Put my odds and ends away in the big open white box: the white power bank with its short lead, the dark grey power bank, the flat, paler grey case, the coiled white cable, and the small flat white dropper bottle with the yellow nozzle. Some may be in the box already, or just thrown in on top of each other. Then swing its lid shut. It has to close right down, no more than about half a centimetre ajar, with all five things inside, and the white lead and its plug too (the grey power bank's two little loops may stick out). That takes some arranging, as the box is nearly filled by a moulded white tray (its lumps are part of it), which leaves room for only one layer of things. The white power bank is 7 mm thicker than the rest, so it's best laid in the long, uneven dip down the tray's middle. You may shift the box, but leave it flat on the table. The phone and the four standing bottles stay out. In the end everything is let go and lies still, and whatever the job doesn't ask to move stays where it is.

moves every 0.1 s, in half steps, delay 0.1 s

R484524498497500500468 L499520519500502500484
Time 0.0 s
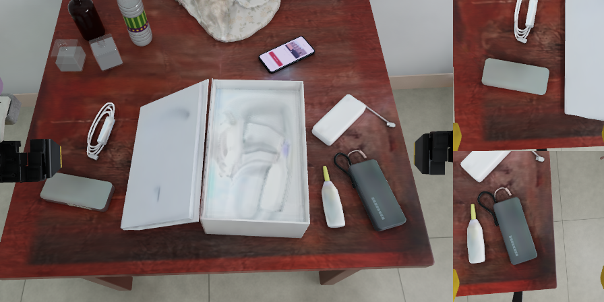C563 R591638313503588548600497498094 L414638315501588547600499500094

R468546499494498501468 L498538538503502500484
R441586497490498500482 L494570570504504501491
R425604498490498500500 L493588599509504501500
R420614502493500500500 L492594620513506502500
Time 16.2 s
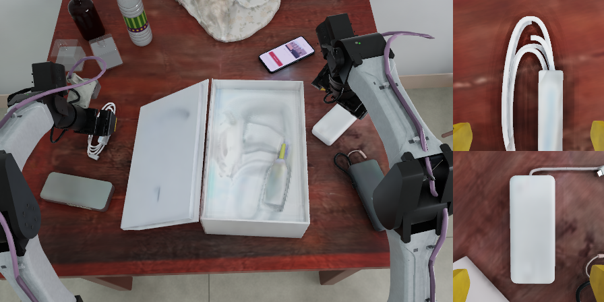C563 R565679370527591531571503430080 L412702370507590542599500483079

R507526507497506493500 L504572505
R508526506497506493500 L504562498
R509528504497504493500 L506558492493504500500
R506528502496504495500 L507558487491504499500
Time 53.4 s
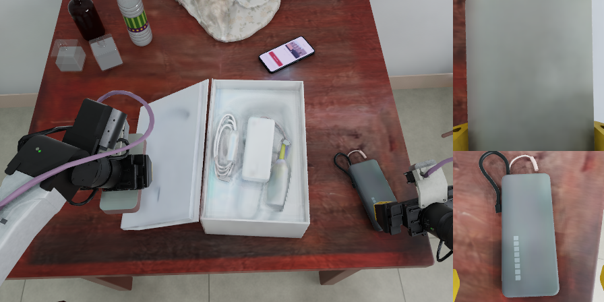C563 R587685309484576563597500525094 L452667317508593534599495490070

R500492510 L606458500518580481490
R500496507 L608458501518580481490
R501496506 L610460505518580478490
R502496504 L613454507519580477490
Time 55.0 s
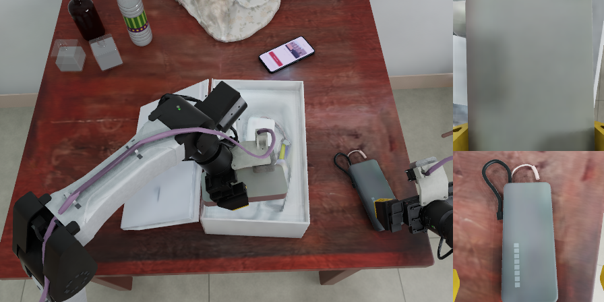C563 R587684311483575564596500527094 L509678312540590484504481402070

L541496480503518492490
L534486487503510492490
L530474497505506489490
L526470499505504489490
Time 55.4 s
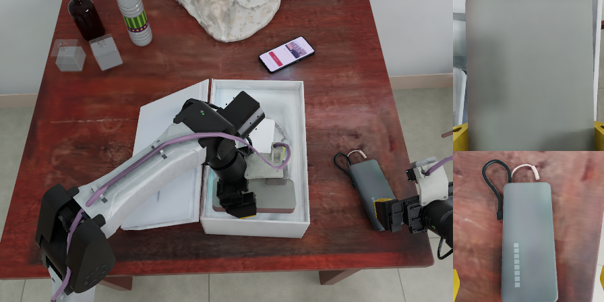C563 R587684311483575564596500527094 L511681310537591481500479402070

L524466500505504486490
L526464499505504486490
L526464499505504486490
L526464499505504486490
L521468498504504488490
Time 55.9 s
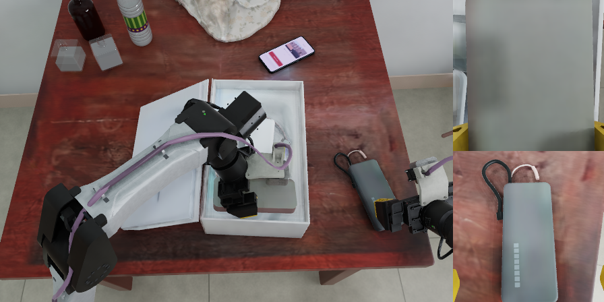C563 R587684311483575564596500527094 L512680310538591482499481402070

L515476496503502490490
L511484495500502493490
L507486497500500493490
L506488499
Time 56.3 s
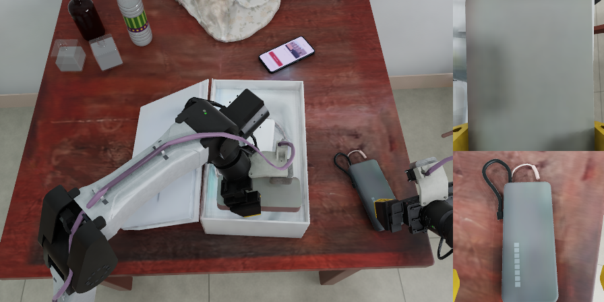C563 R587684311482575564596500527094 L513679310540590481497481402070

L503490500
L500490500
L498492499
L497492498
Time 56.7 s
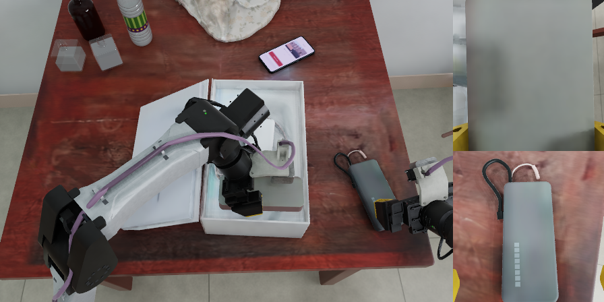C563 R587684311482575564596500527094 L514678310542589482497481402070

L497494498
L497498498
L497504498
L497508498
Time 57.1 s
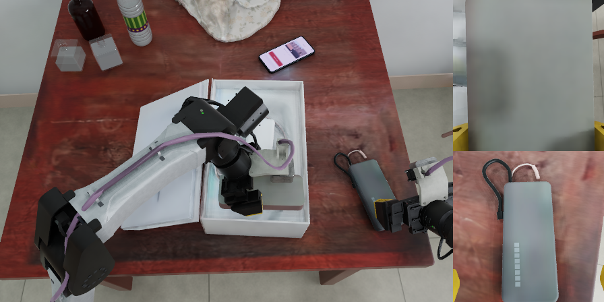C563 R587684311482575564596500527094 L514677310543589483497482402070

L498506499
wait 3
R496518512
R494534523
R490566545
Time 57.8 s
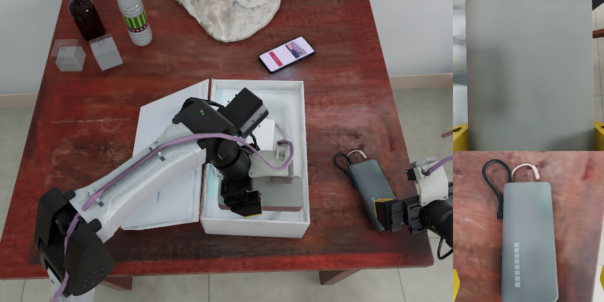C563 R587686313482575564596500527094 L514677310542589482497482402070

R485592556
R488600555
R493588554508504496500
R500570544512506494500 L499512502
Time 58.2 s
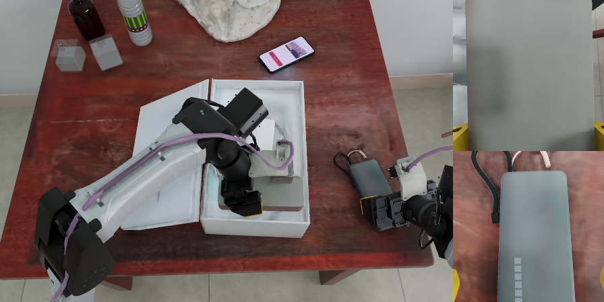C563 R584701317480578559596504527094 L514677310542589482497482402070

R501562533515504493500 L500524500
R502544521513504495500 L500542500
R502530514511502495500 L500556500
R501514513510502497500 L502546501
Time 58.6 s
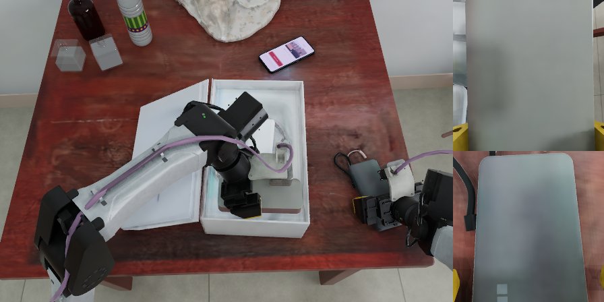C563 R585709321483576562597501526094 L513683309541589481497480402070

R499512509507500497500 L504532505
R496516499 L507516507
R495518494 L505510506
R494516491 L502510504
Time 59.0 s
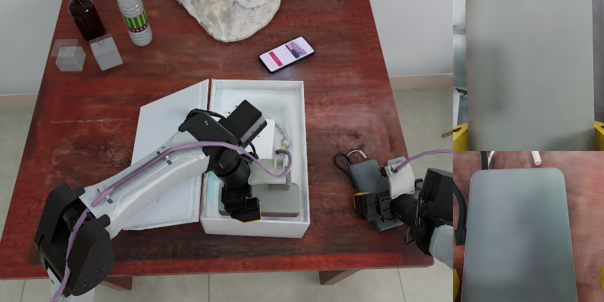C563 R585709323483574565597500526094 L514686310542589482497481402070

R494516491 L500510500
R493516490 L500508500
R493516490 L498506499
R494514491498500499460 L498506499499502502514
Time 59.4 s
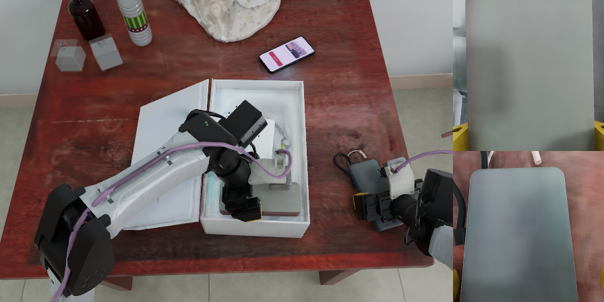C563 R585710322483575564597500526094 L514686310542589482497482402070

R496508495498500499460 L498506499500502503507
R500502500498500499460 L498506499500502503506
R503502500500502497460 L496508495
R503502500500502497460 L496508495
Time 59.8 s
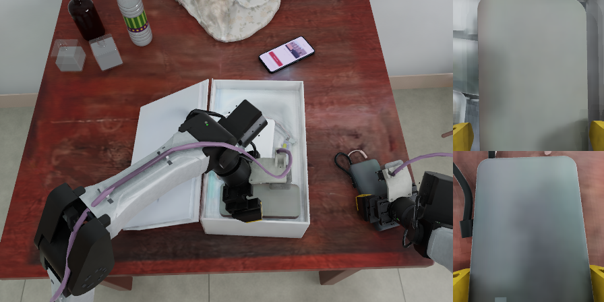C563 R584711322483575564597500526070 L514686310543589483497483402077

R503502500500500497460 L495506496
L495506496
L495506496
L497506498
R500476500 L497484498
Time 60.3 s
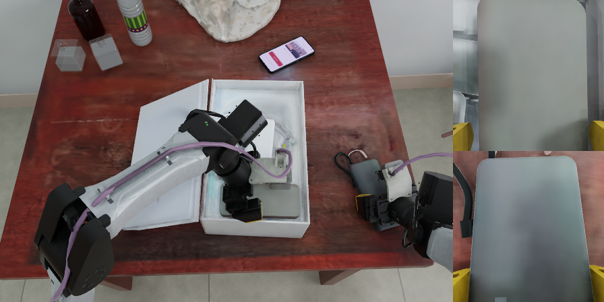C563 R584711322483575564597500526070 L514686310543589483497483402077

R500450500 L498464499
R500402500 L484436506502496497500
R501360506 L468416514503492492500
R499322519509498501490 L424410524504482484500
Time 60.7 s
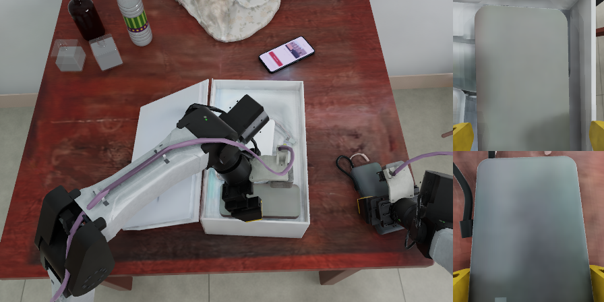C563 R585701320486578560597500524070 L512679309542589481497480402077

R496310522513496502490 L393392536510474473500
R485326514509496504490 L370388544514470463500
R475344507504496505490 L371394543516470460500
R449376520502476504490 L380408540516474460500
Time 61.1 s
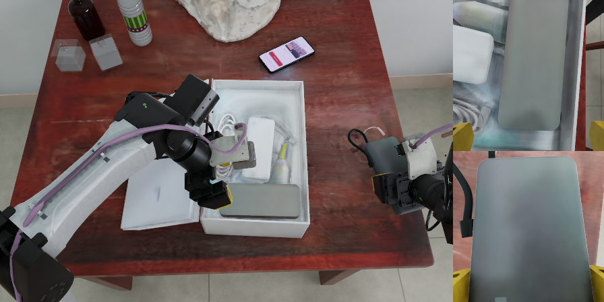C563 R584678323486577562597497526070 L490663315556583495513485402077

R430396539507458500490 L385416540518474461500
R410424561511440498490 L385416540521476461500
R393442573511430498490 L383412536522476462500
R382446582517424500490 L382410534522478462500
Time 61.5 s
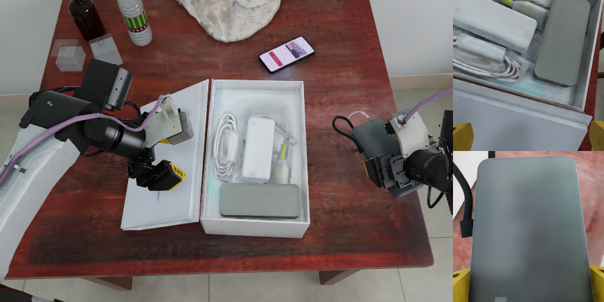C563 R575673330476580555589496546070 L472652322567574511527489404077

R377438589522422501490 L383412529523478465500
R375434592526420504490 L383408529526480464500
R373434594527420507490 L385400530530480465500
R370442591526420509490 L399402524531484468500
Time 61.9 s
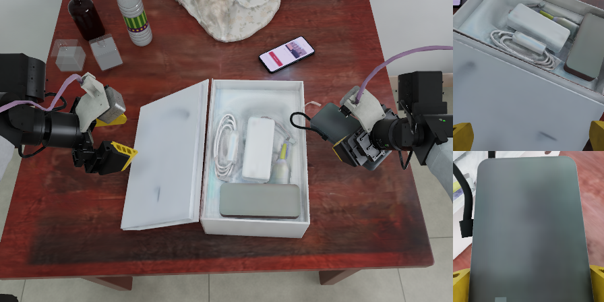C563 R555672347459581543563491577070 L448639329574560532544493410077

R369450586525420510490 L416414518527486473500
R367460579523422512490 L443440514521492478500
R367468575519424514490 L459460512513496482500
R371474570518426516490 L479478509509500487500
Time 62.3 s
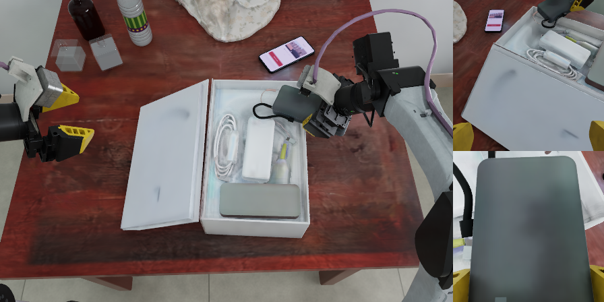C563 R539674361449580532536485592070 L438630331576550541549497413077

R376480563516428516490 L490484507507500490500
R402486538513446517490 L496488505506500495500
R427490512506464516490 L495490506506500495500
R454484485500478517490 L494490505506500495500
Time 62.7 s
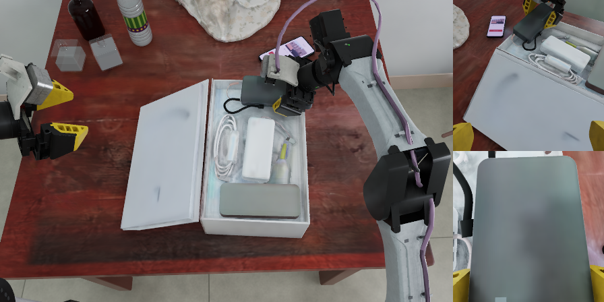C563 R524680374442578523510479597070 L438630331577549541549496413077

R465482487499486519490 L494490505505500496500
R468480489499488519490 L494492505
R468480489499488519490 L495496506
R468478489499488519490 L496498505
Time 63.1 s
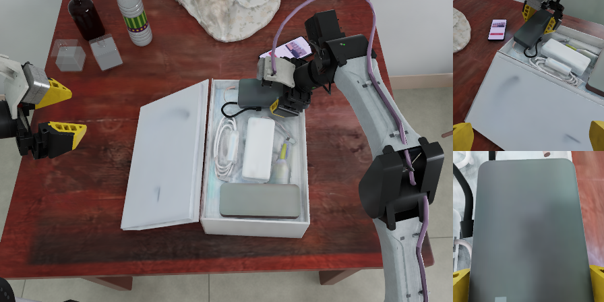C563 R524680374442578523509479597070 L437628331578547542549497413077

R468478489499488519490 L498500503
R468478489499488519490
R468478489499488519490
R471478489497490518490
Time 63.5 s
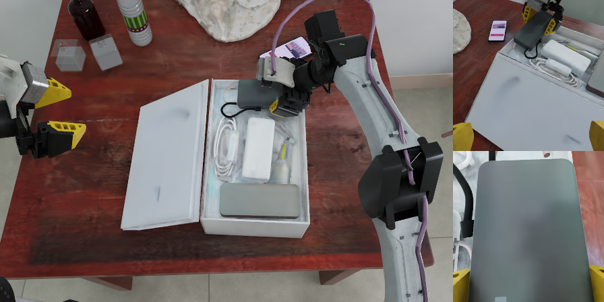C563 R523680374441578522508479597070 L437629331578546542549497413077

R477478488498492516490
R483478490498494513490
R493478493500498510490
R502482497
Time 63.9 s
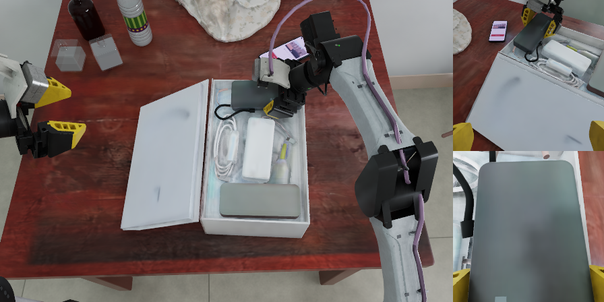C563 R519680372435574518505481598070 L437628331578546542549497413077

R506484502
R508482503
R505478506506502499490
R505478506
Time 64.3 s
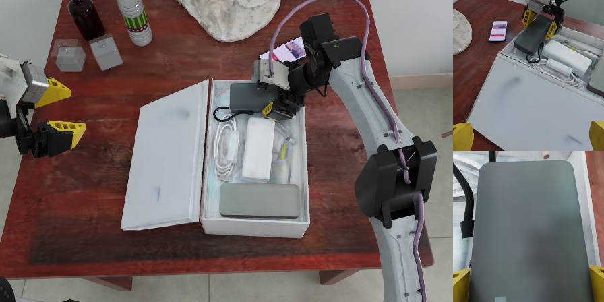C563 R519681372435574516505483598070 L437628332578546542549497413077

R505478504
R503480502
R504486501
R504486501
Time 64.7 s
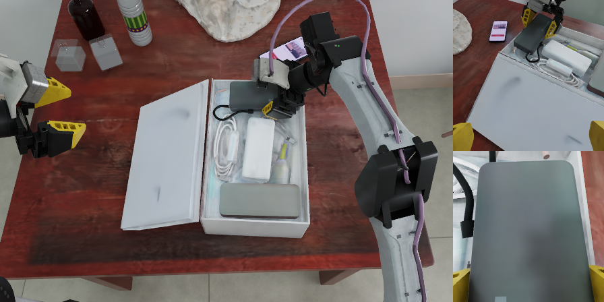C563 R519680372435574517505482598070 L437628332578546542549497413077

R504486501
R504488501
R503492500
R503496500
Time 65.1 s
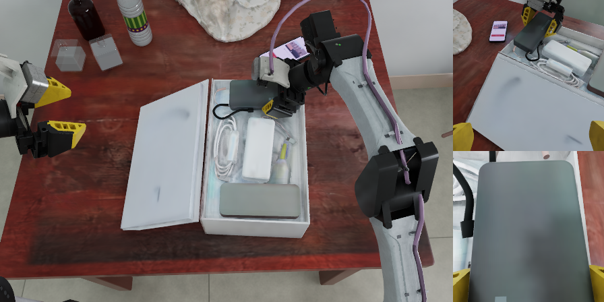C563 R519678372434573518505481598070 L437628332578546542549497413077

hold
R503504502
R503506502
R502506501
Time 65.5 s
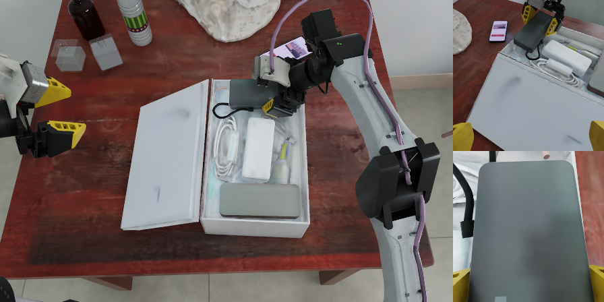C563 R519677372434573518505480598070 L437628332578546542549497413077

R500516503
R498526503
R496544502
R495560504
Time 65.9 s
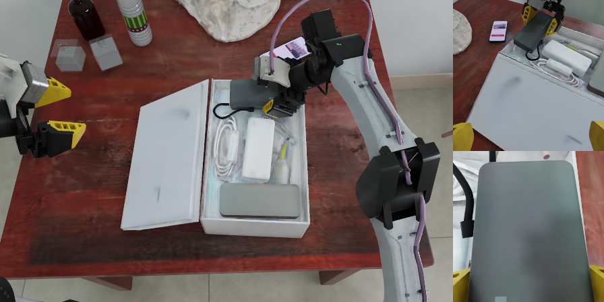C563 R519681371435574517505481598070 L437628332578546542549497413077

R494554505
R493540510
R495528506
R496530502
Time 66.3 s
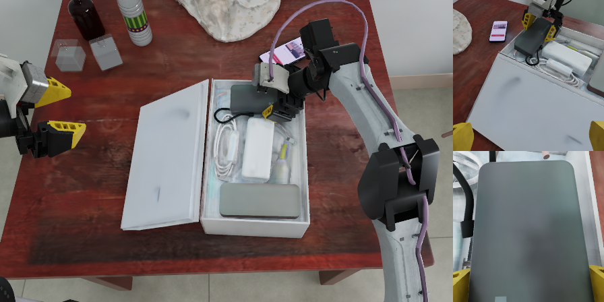C563 R519684373435573519506479598070 L437628332578546542549497413077

R497530500
R497530498
R498530496
R498528496
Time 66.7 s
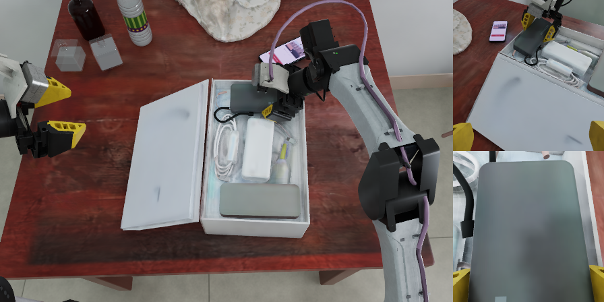C563 R519684373435573520506478597070 L437628332578546542549497413077

R498528496496500499514
R499526494496500499507
R497524493496500499506
R500534490490500497500
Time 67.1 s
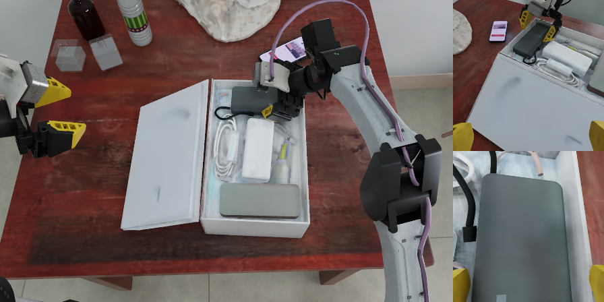C563 R519683374434572522506476597077 L437628332578546542549497413077

R500530490490500497500
R500528490490500497500
R500528490490500497500
R500526490490500497500
R500526490490500497500
R500504490491500499500
R500482493491500499500
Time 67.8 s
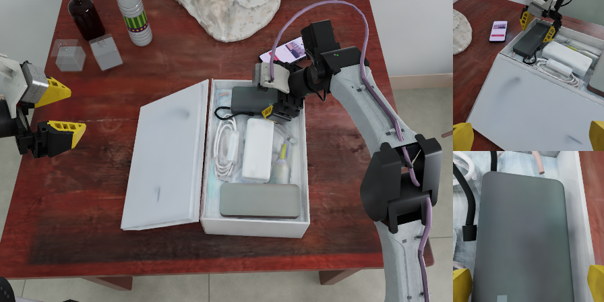C563 R519684374434572522506476597077 L437628332578546542549497413077

R491452479497500498500
R483424466502500497500
R463412432519498494500
R448396401534498490500
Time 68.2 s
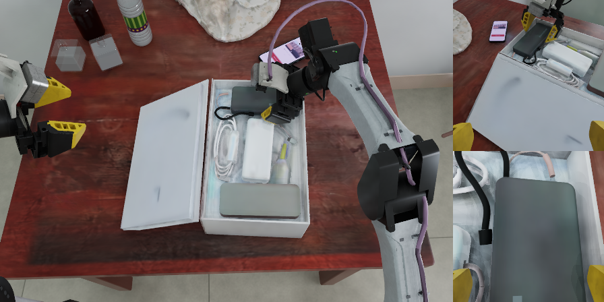C563 R516682364436576515504484599077 L437628332578546542549497413077

R440384385548498488482
R432368409565500492482
R438374428568504495490
R446388434565508495500
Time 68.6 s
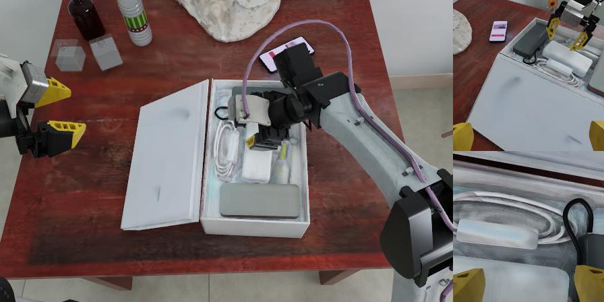C563 R505670342440577522495469595059 L437628332578546542549497413077

R447404433563512494500
R447412427562512496500
R444428423565512495500
R446438424570512496500
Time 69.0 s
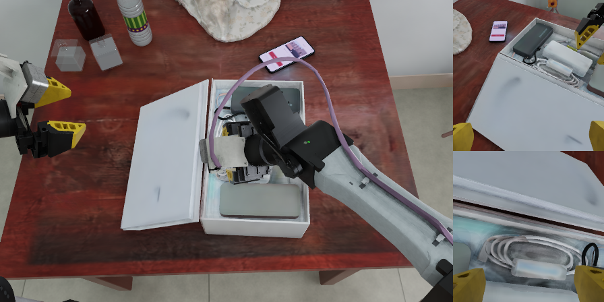C563 R493664319445575537486448584059 L437628332578546542549497413077

R446454424574514496500
R447462427574516499500
R445462429576516503500
R441458431577518506500
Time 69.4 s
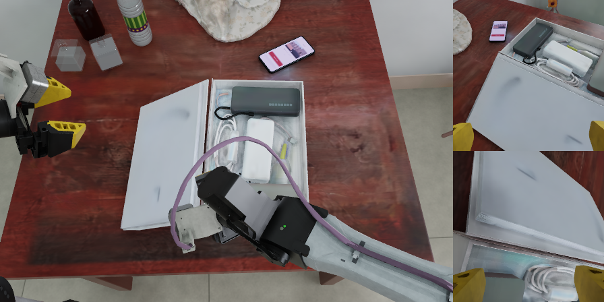C563 R484670300449570550474432569059 L437628332578546542549497413077

R442458444576518510500
R439464454574518514500
R446494486568520512500
R451518507562518510500
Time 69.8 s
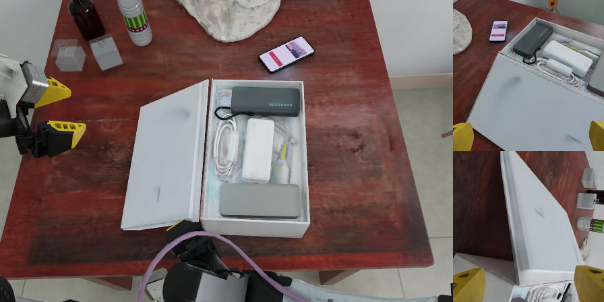C563 R474674284449555567468416545059 L437628332578546542549497413077

R453532538556516511500
R450534553554514514500
R449524557549512518500
R453512555544510522500
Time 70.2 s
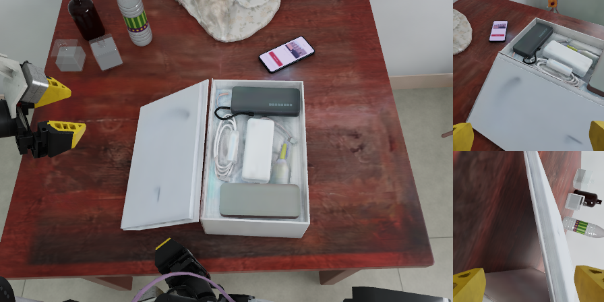C563 R466695287453543577460412525059 L437628332578546542549497413077

R465484549537510524500
R476466544530510527500
R488448538523512526500
R494444533517512524500
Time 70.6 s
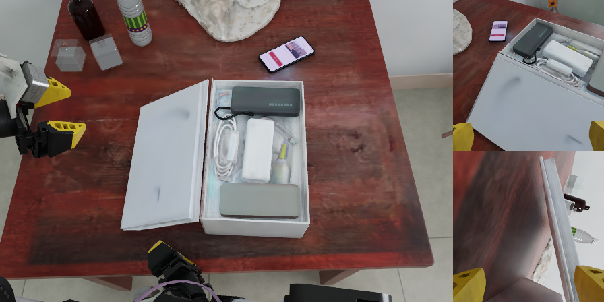C563 R462698289451534580462409515059 L437628332578546542549497413077

R500448527515512521500
R503454527512512518500
R506460526511512515500
R507462525509514514500
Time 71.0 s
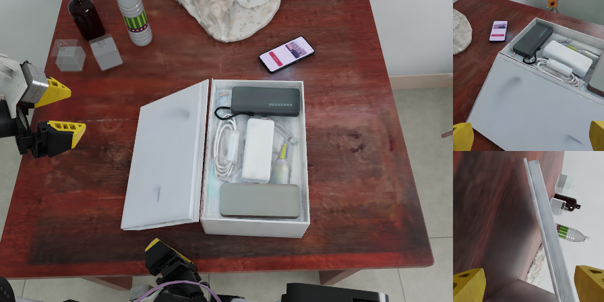C563 R461696290450531581465407514059 L437628332578546542549497413077

R506466522508512513500
R502474514506508512500
R498480506503504510500
R498486503501502506500
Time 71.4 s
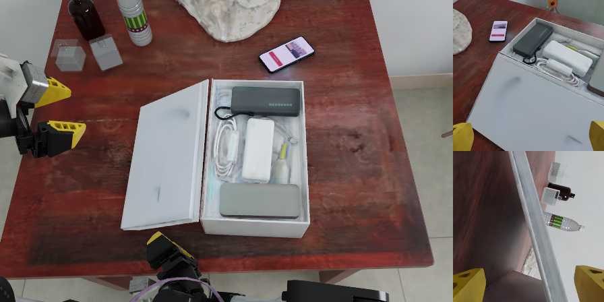C563 R462693293453526584470405512059 L437628332578546542549497413077

R497494500
R498496499
R498496499
R497496498
R498496499
R498496499
R498496499
R498496499
R498496499
R497496500
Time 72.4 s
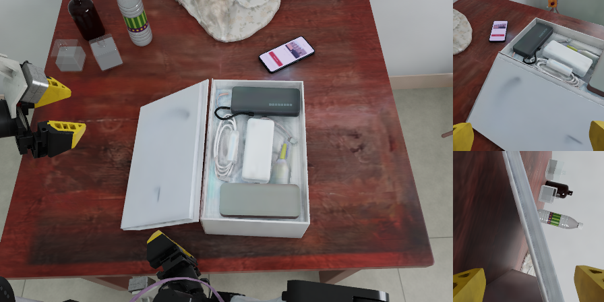C563 R462693293453526585470405512059 L437628332578546542549497413077

R496496499
R496494499
R496494499
R498496499
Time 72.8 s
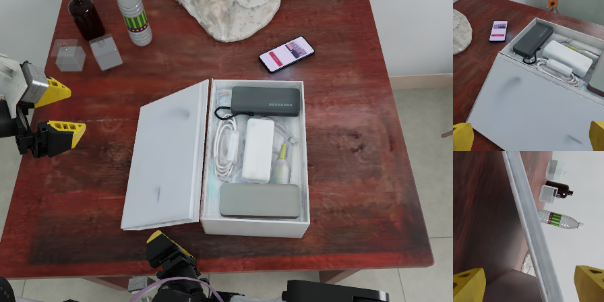C563 R462693293453526585470405512059 L437628332578546542549497413077

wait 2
R492500511
R485506524
R472512546
R466526562
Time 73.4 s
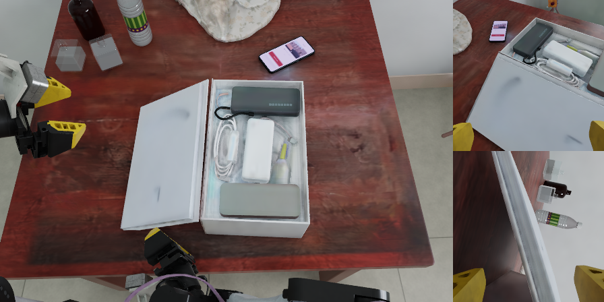C563 R460689296453524585474404513059 L437628332578546542549497413077

R460538562498498499486
R459542557496498499486
R458500531488500516493
R452450515480504538500
